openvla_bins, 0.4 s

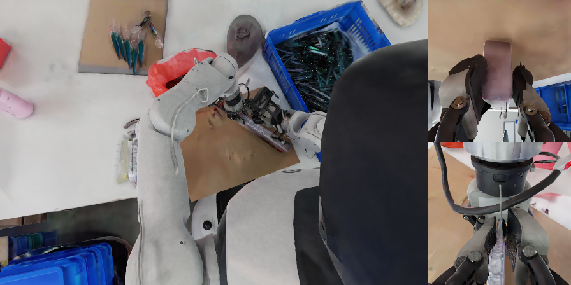R 116 -125 836, -73 -39 56, 57 -80 18, 9. L 110 -97 950, 37 49 79, 60 -77 20, 22. Camera 950, 0 -22 -98

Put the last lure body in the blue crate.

190 107 108 113 149 121 0 128 128 128 128 128 128 23
